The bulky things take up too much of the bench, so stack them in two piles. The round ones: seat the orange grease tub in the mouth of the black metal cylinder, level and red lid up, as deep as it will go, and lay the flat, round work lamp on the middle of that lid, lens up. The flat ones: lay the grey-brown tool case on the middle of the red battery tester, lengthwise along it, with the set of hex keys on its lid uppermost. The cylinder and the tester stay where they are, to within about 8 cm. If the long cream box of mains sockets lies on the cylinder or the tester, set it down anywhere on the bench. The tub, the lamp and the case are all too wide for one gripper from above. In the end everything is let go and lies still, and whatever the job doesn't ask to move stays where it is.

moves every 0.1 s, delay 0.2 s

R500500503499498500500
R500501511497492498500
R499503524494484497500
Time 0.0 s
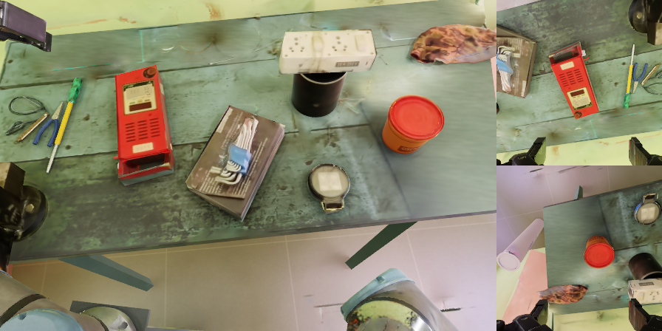C565 R597584315507586550401501513087 L418589337506589545401500513087

R496507541491473494500
R491514560488462492500
R482524579485452489500
R469537597483443487500
R452552611482437486500
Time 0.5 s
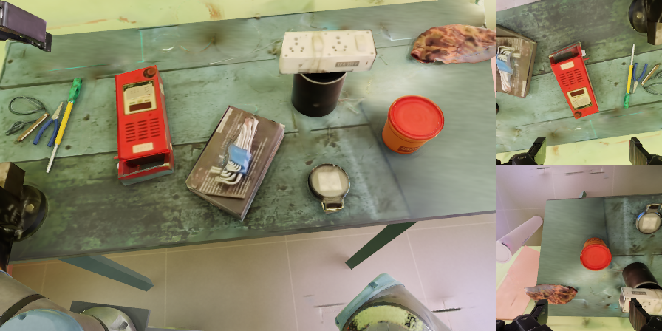C565 R596586326500590543401506488087 L418589337506589545401500513087

R457545589486450489500
R441557594486447488500
R424570595486444488500
R436558575489455490500
R419571577488450489500
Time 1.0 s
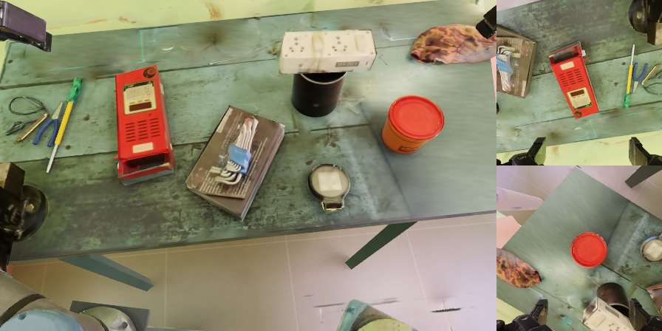C565 R584600356492597524425510434087 L418589337506589545401500513087

R406581573488449489500
R422566556490459491500
R413573553490458491500
R412574544491460492500
R415571537492463493500
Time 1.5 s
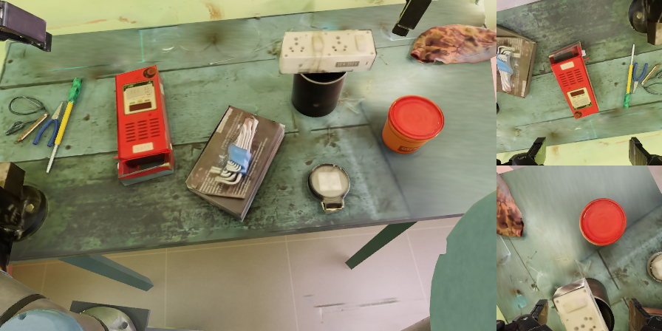C565 R560621378494600508467506406087 L418589337506589545401500513087

R429559527493470494500
R451541517496480496500
R471525510497488497500
R485513505499494499500
R493506503
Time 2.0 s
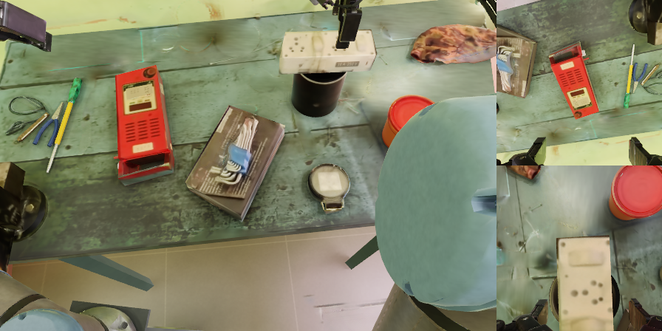C565 R539639387499600500498500400087 L418589337506589545401500513087

R497503502
R498501501
hold
hold
hold
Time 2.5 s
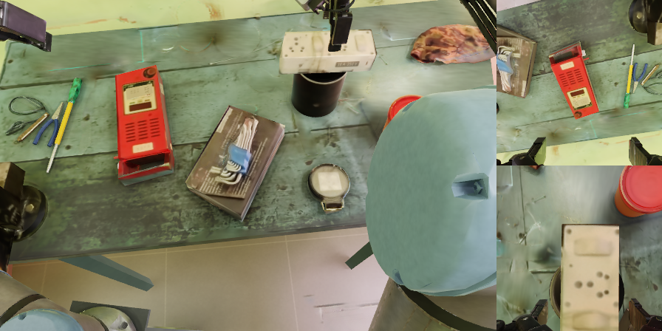C565 R537641388500600499501499400087 L418589337506589545401500513087

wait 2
R501506500
R501512499
R501518498
R501523497
R501524497
R501525497
R500524498
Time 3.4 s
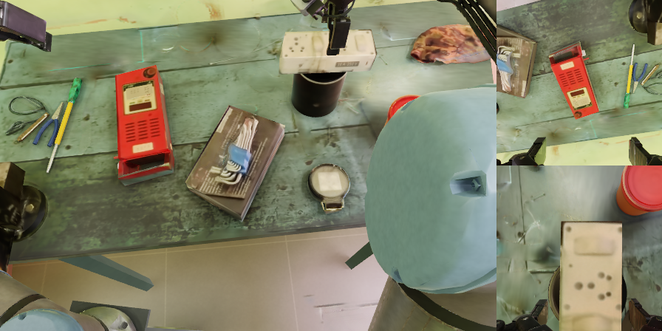C565 R537645388499600500501500400087 L418589337506589545401500513087

R500521498500501500494
R500517499500501500494
R500511499500501500489
R500506499499500500489
R501503499499500500489
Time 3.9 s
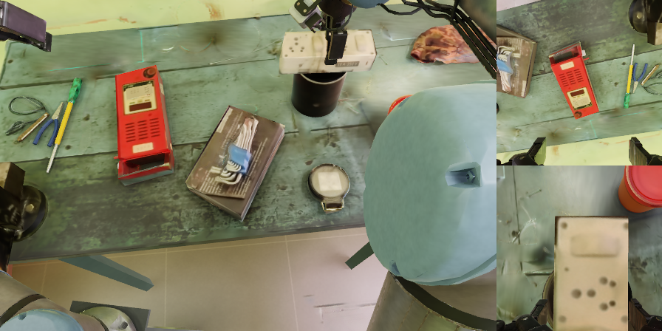C565 R537650387499600500500500400082 L418589337506589545401500513087

R501501499499500500489
R501499499500500500460
R501498499500500499460
R501476500500500499460
R501453500500500499460
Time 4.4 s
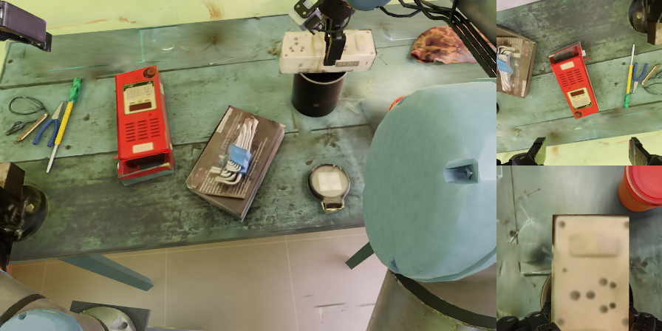C565 R537651387499600499500499400073 L418589337506589545401500513087

R500431500500500500460
R500417500
R500433499
R500452499
R501471499
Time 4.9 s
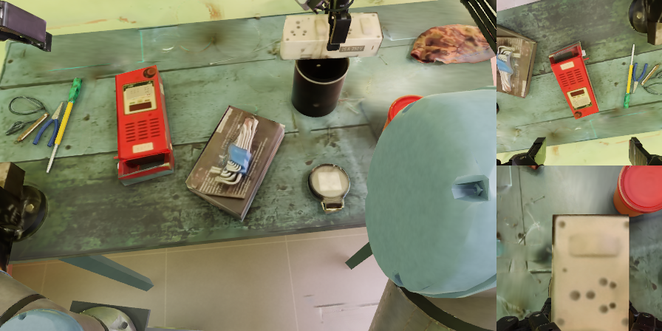C565 R537635387500600499500499400073 L418589337506589545401500513087

R501485499
R501492499
R501495499
R501497499
hold
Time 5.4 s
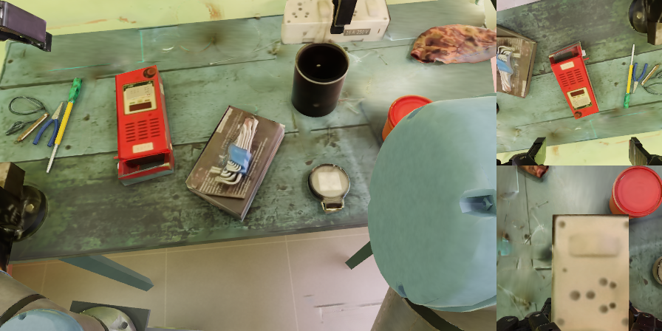C565 R537629387499600499500499400073 L418589337506589545401500513087

hold
hold
hold
hold
hold
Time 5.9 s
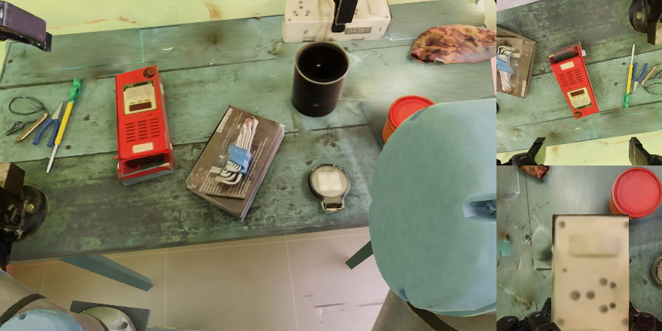C565 R537628387499600499500499400073 L418589337506589545401500513087

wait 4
R501504508
R503514529
R508531558
R514553588
R521577611
R518567592
R522583597
R525596594
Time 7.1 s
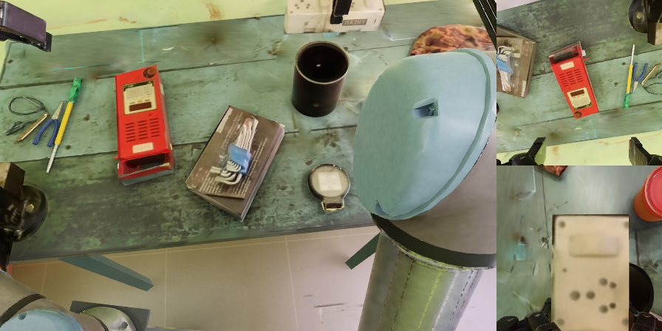C565 R541642409499600499500499400073 L418589337506589545401500513087

R520579573
R522587570
R521584559
R518572547
R513553533
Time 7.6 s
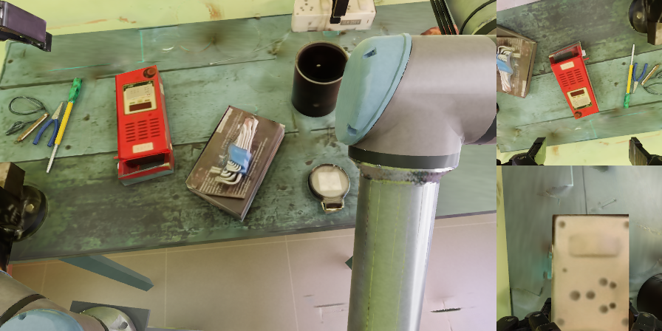C565 R548666433499600499500499400073 L418589337506589545401500513087

R508533519
R504518510
R502508505
R501504503
R501502502
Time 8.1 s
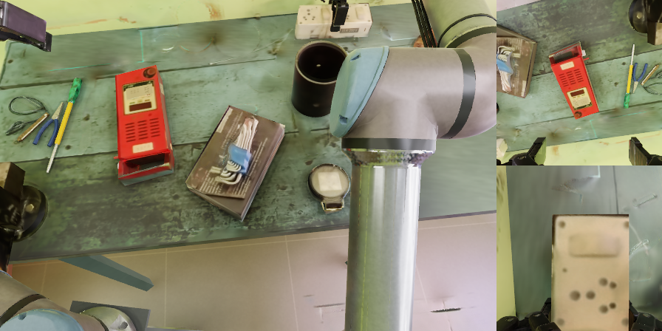C565 R551679441499600499500499400073 L418589337506589545401500513087

hold
hold
hold
hold
hold
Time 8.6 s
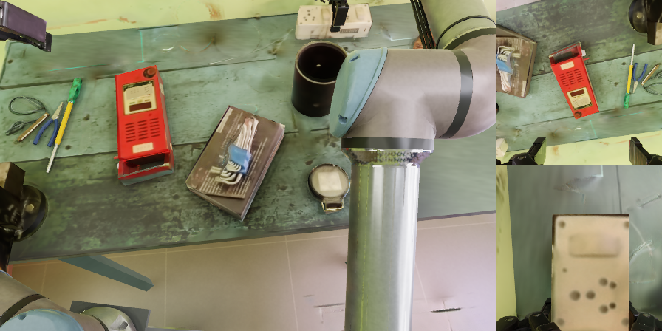C565 R551680441499600499500499400073 L418589337506589545401500513087

R500505499
R500511499
R500516499
R500517500
R500518500
R500515500
R500512500
R500507500500499500515
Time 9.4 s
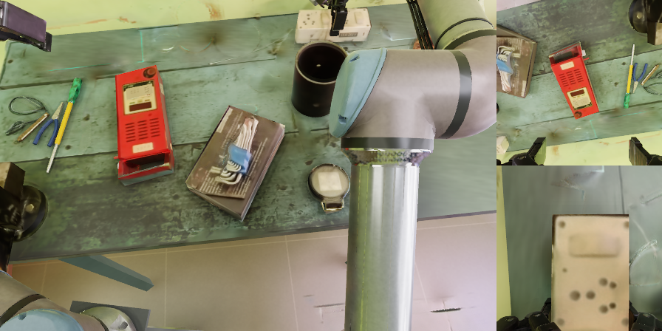C565 R551684441499600499500499400073 L418589337506589545401500513087

R500504500500499500515
R500502500500499500515
R500500500500500500515
R500476499500500500511
R500452499
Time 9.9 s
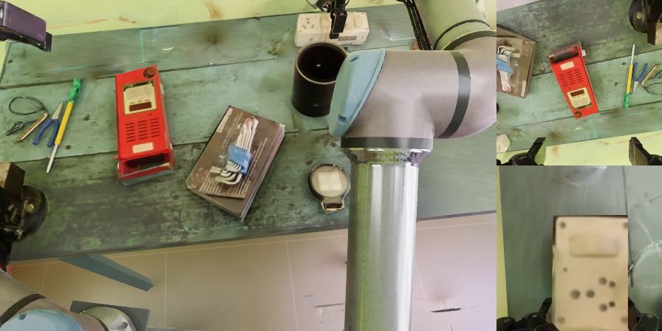C565 R551686441499600499501499400088 L418589337506589545401500513087

R500452500
R500458501
R500473500
R500485500
R500490500
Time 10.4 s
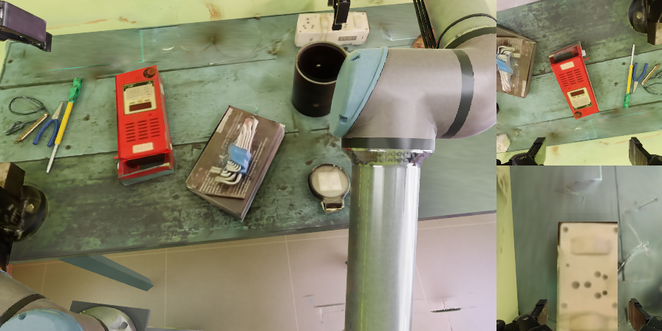C565 R551676441499600499501499400087 L418589337506589545401500513087

R500493500
R500495501
R500497501
hold
hold
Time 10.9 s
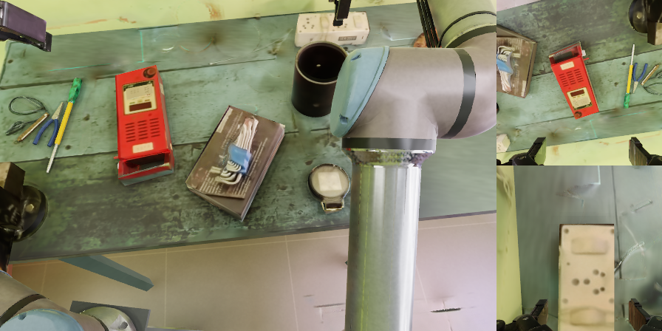C565 R551674441499600499501499400087 L418589337506589545401500513087

hold
hold
hold
hold
hold
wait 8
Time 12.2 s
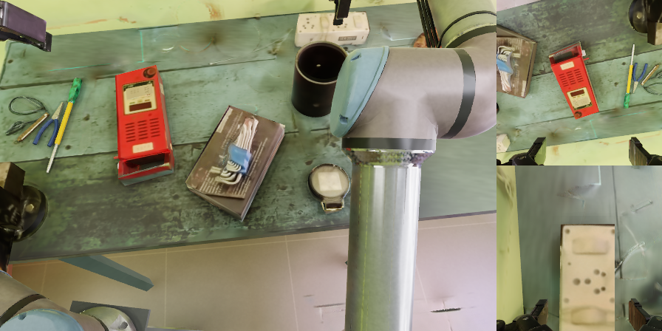C565 R551674441499600499501499400087 L418589337506589545401500513087

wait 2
R505500497
R518500489497499502500
R539500477494498506500
R561496461491497510500
R581496442489496516500
R595495422488495521500
R576495434490496518500
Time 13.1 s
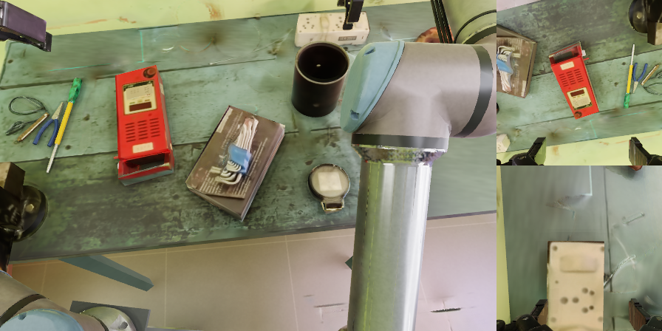C565 R562675434494600493503493400087 L418589337506589545401500513087

R579493420491497521500
R577490407493498525500
R578487389495499530500
R560488409497500525500
R552486402499501527500
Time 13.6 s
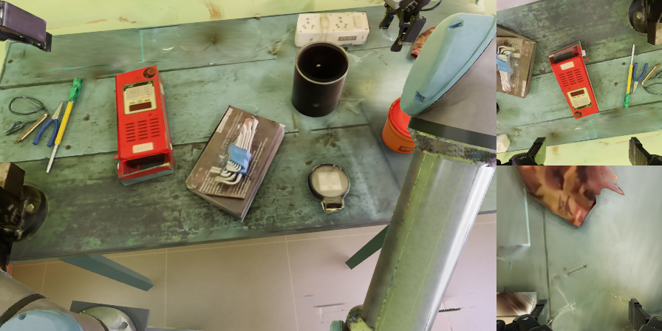C565 R587674409472594482509484402087 L418589337506589545401500513087

R543484399502503528500
R536482394505504529500
R528481395508506529500
R519482405509506526500
R511484422509506522500
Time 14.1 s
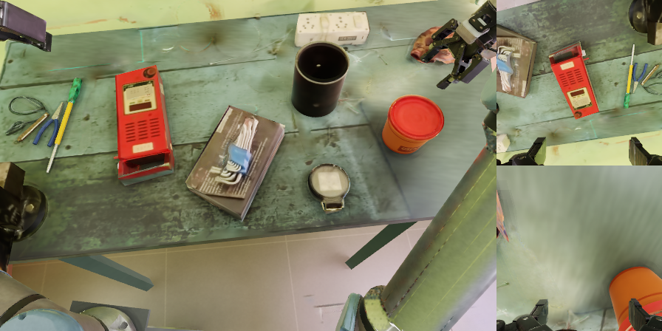C565 R602670378445582484512489401087 L418589337506589545401500513087

R505488443508505516500
R502491464505504510500
R501494480503503506500
R500496490502502503500
R500497495
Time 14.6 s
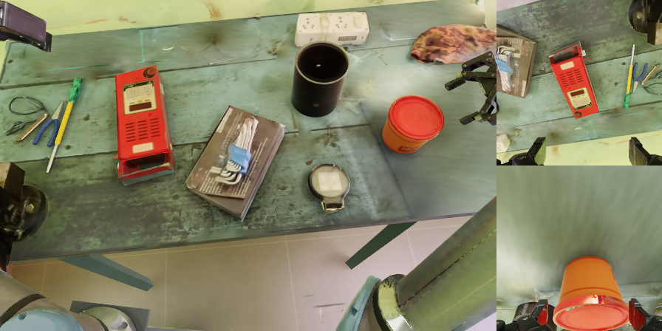C565 R604667358430571493508498400087 L418589337506589545401500513087

R500498498
R500498499
hold
hold
hold
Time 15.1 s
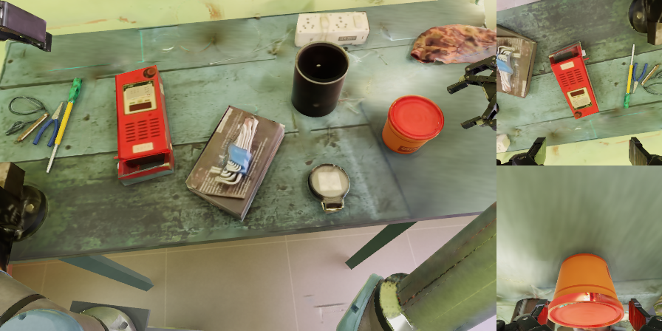C565 R604666357429570495506499400087 L418589337506589545401500513087

L505501504500501500500
L518502515500505499500
L539506531501510498500
L566510549501517497500
L595517565502524496500
L623527577503531495500
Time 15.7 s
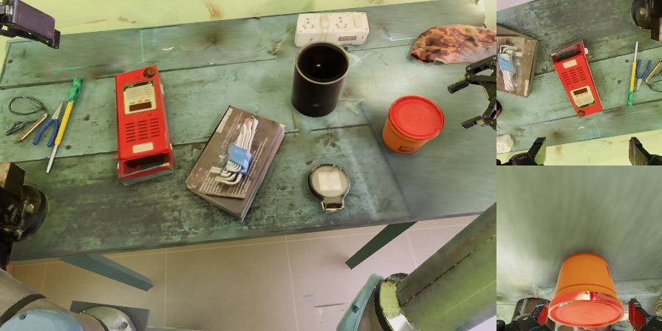C565 R604666357429570495506500400087 L423590342509589545402501518087

L603524562502526496500
L623533564503530495500
L592526545502522497500
L617538548503528496500
L590531535503521497500
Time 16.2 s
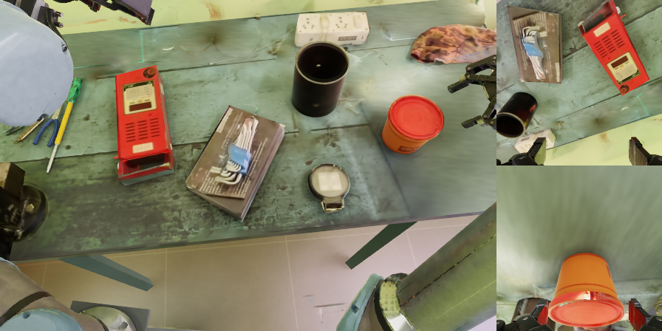C565 R604666357429570495506500400087 L456598361525587542411504545087

L620546537504528495500
L593537526503522496500
L623554525504529495500
L595543517503522496500
L622560513505529495500
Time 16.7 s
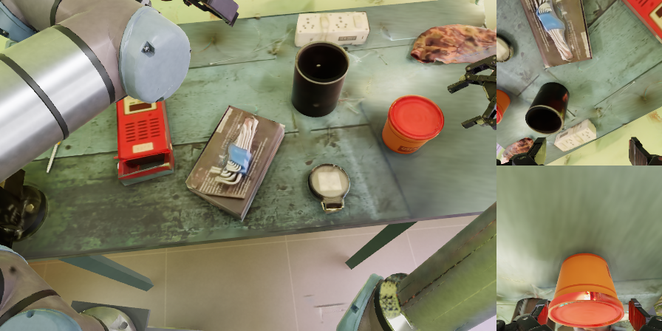C565 R604666357429570495506499400087 L488609371539584537425506566087

L594548507504522496500
L617565500505528494500
L590551497504522495500
L609568488505527494500
L619581477506531493500
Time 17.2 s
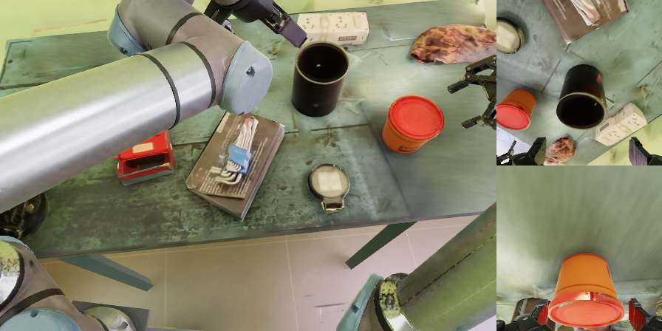C565 R604666357429570495506499400087 L520626374552581528446506584087

L596568478505526494500
L600576468506528493500
L593578462506527493500
L588578457506526493500
L576572457505524494500
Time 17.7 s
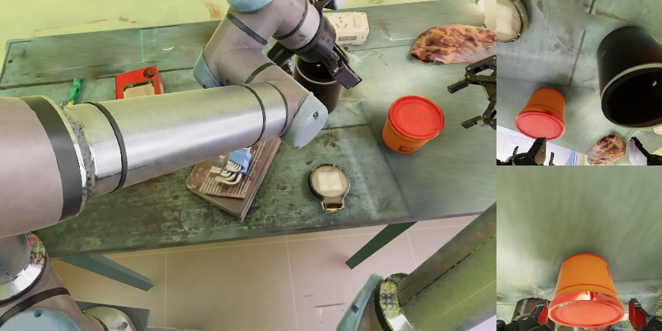C565 R604666357429570495506499400087 L551647367563576516472504596087

L557556464504518495500
L537538475503512497500
L521522485502507498500
L511512492501504499500
L506505496
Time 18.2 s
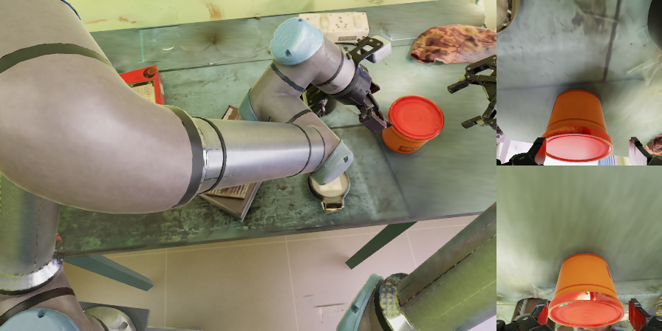C565 R604666357429570495506499400087 L569665356569572506491501600087

L503503498
L502501499
hold
hold
hold
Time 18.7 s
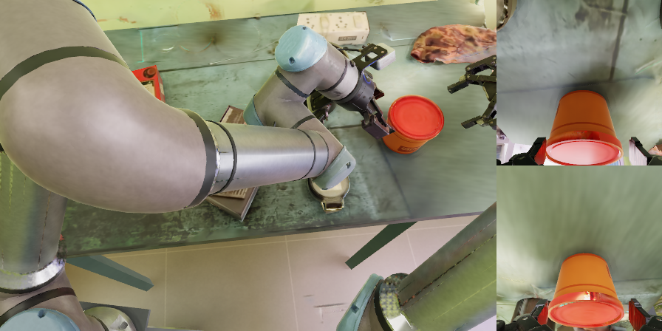C565 R604666357429570495506499400087 L571666355570571505493500600087

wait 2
R498505500 L502505500
R495511500 L504511500
R493516500 L506516500
R491520500 L507520501
R490522499 L508521501
R490523499 L508522501
R492519499 L506518501
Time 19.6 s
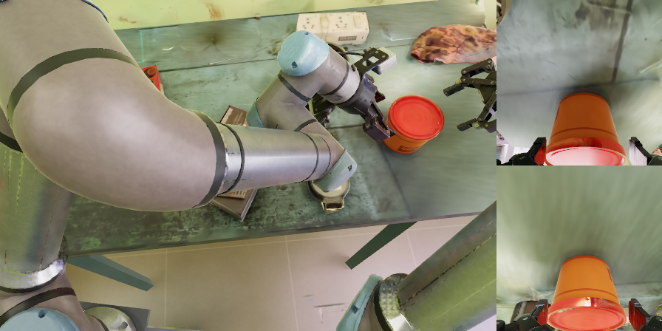C565 R603670357429570495507500400087 L572670355570571505493500600087

R490517499 L508516501
R489514499 L510514501
R488513499 L511512501
R487512499 L512511501
R488511499 L511510501
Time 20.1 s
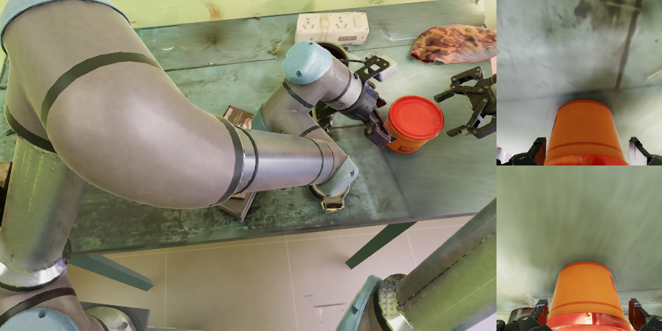C565 R600675357429570495507500400087 L575675355570571505493500600087

R489508499 L510508501
R491506499 L509506501
R493504500 L507503501
R496502500 L504501501
R497500500500500500494 L502500501500500500494
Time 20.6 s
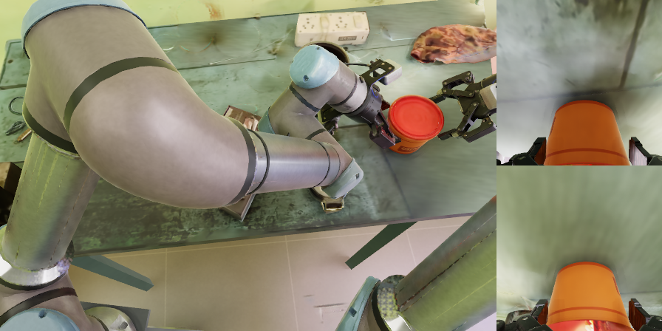C565 R596677356429570495507499400087 L578677355570571505493500600087

R499499500500500500494 L501500500500500500494
R499498500500500500489 L500499500500500500489
R500498500500500500490 L500499500500500500489
R500498500500500500460 L500499500500500500460
R500498500500500500460 L500498500500500500460
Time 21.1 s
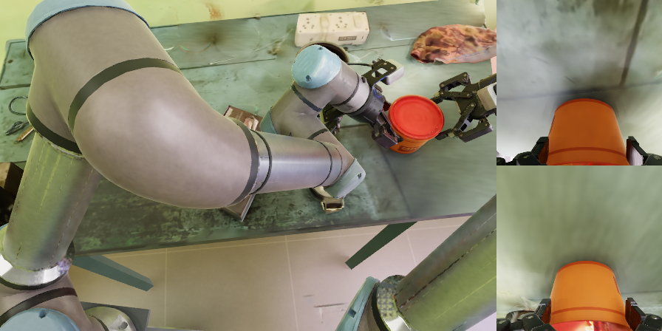C565 R596677356429570495506499400081 L579677355570571505493500600082

R499487500500500500460 L500487500500500500460
R499476500500500500460 L500476501500500500460
R499477500500500500460 L500477501
R499481500 L501479501
R499488500 L501485501
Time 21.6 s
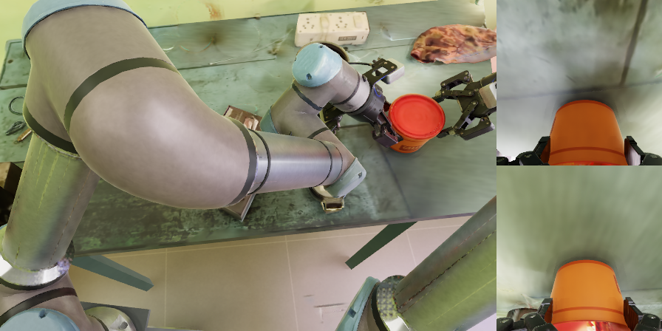C565 R596674357429571495506500400078 L578675355569572504493501600079

R499493500 L501490501
R499496499 L501493501
R499498499 L501494501
R498498499 L501495501
R498499499 L501495501
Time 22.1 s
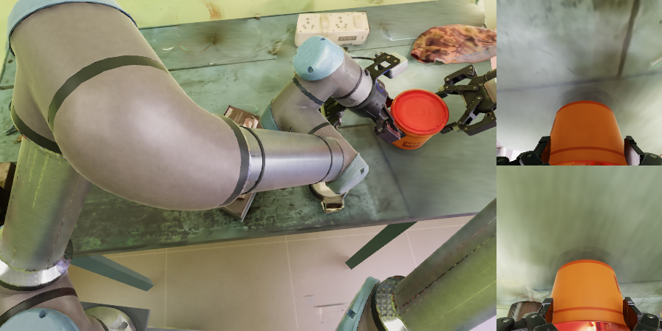C565 R596671357429571495506500400077 L578673355569572504493501600079

R498499499 L501496501
L501496501
L501496501
R498486499 L501482501
R498473499 L501469501
R491452504 L494448505
R484435508 L486431509
R467430518 L470426519
R452431526 L455427527
R458449523 L461445524
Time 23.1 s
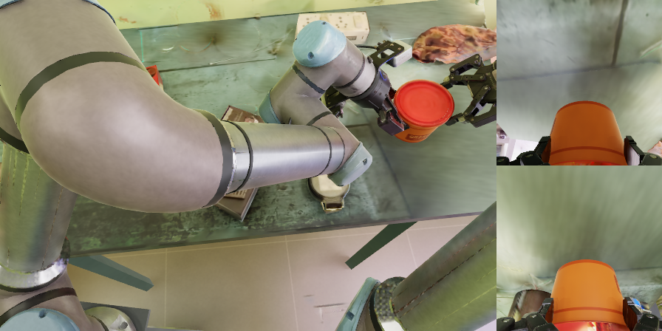C565 R594660358430571495506500400077 L576661357569572504493501600079

R450453527 L453449528
R445455530 L448451531
R437452534 L440448536
R448462528 L452458529
R445460529 L449456531
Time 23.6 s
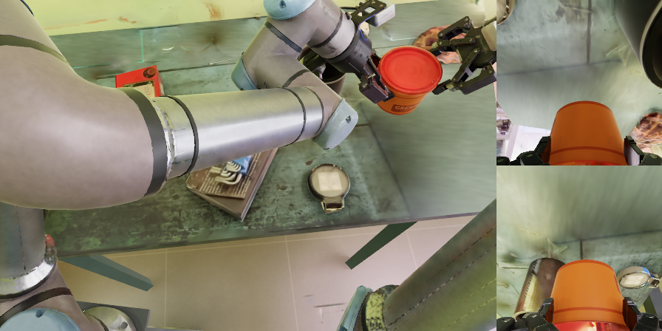C565 R580644367430571495506500400077 L562645365569572504493501600079

R442458531 L446454533
R436453535 L439450537
R447463528 L451459529
R461474519 L465470521
R476485510 L480481512
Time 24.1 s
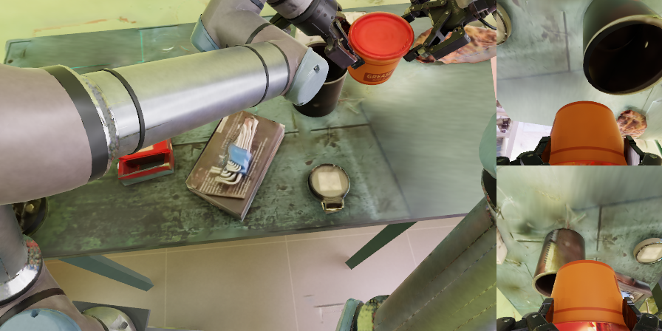C565 R564631377430571496506500400076 L545633376570572504493501600079

R487493504 L491488506
R492497501 L496492503
R495499500 L499494502
R496500499 L500495501
R496500499 L500495501
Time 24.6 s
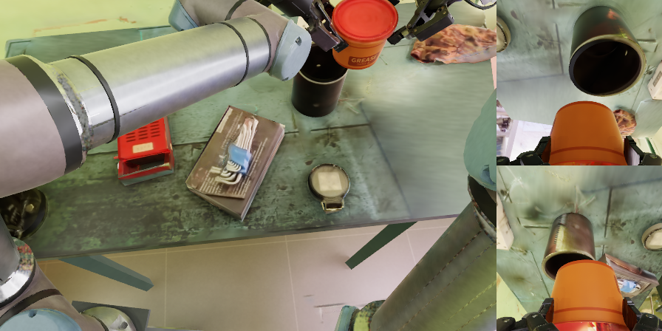C565 R559628380430571496506500400076 L541629379569572504493501600079

R496500499 L500496501
R492502502499499502490 L496498504501499500490
R487505504 L491500506500500501490
R483507507499499503490 L487501509500500502490
R479509508499499504490 L484503510500500503490
R478510510499499504490 L482504512
R477511510499500504490 L482504512501500503490
R481509508499500503490 L485503510
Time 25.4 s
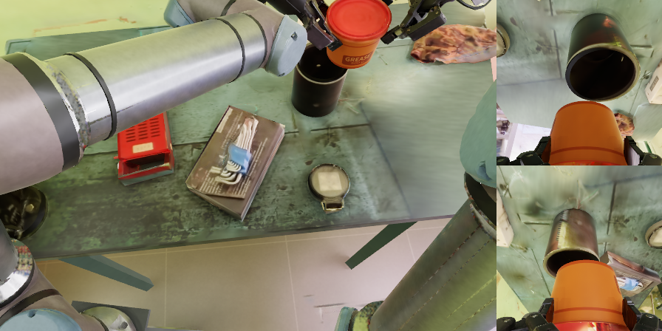C565 R555629382428569495507500400076 L537630381568573504493501600079

R481511507 L486505510
R482512507 L486508509
R481515507 L486510509
R481516507 L485512509
R480517507 L485514509
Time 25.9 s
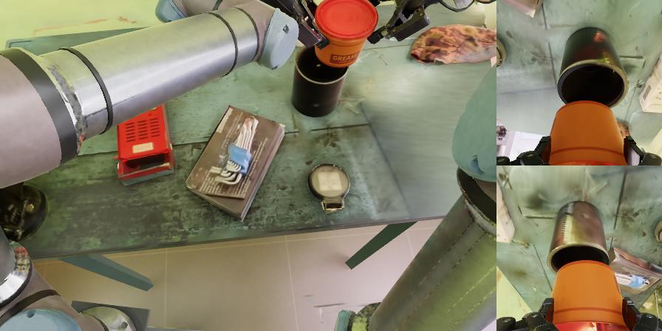C565 R551632385427568496506500400076 L532632384566575504493500600079

R480517507 L485514509
R484514505 L488510507
R488516503 L492513505
R491518501 L496515503
R494521500 L499518502
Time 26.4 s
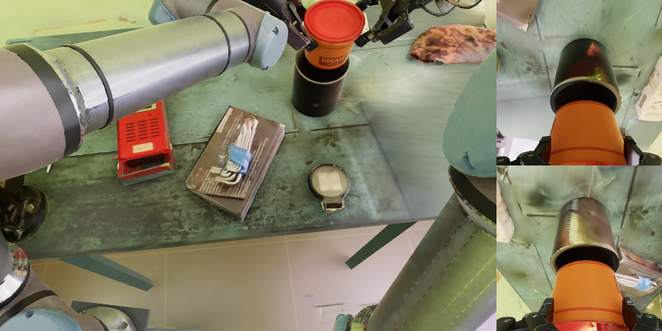C565 R546637388426568495506500400076 L528637386566575504493500600079

R495523499 L500520501
R496524499 L500520501
R496519498 L501516500
R496518498 L501515500
R496517498 L501514500
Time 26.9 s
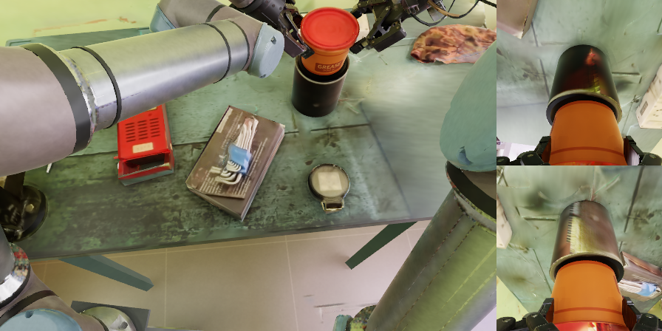C565 R546643388426568495506500400076 L527643386566575504493500600079

R496517499 L501513500
R496516499 L501513501
R496515499 L501512501
R497514499 L501511501
R497513498 L501510500
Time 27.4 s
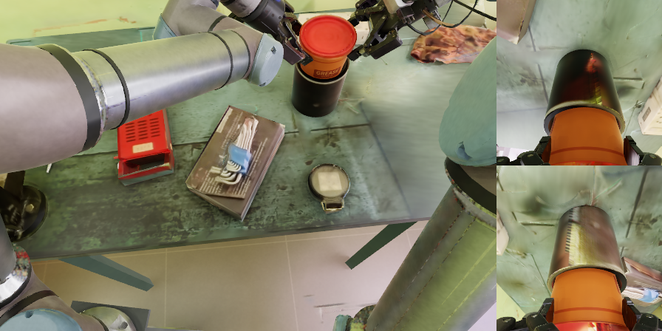C565 R545647388426568495506500400076 L527647386566575504493500600078

R497512498 L501509500
R497511498 L501508500
R497510499 L501507500
R497509499 L501506501
R497508499 L501505501
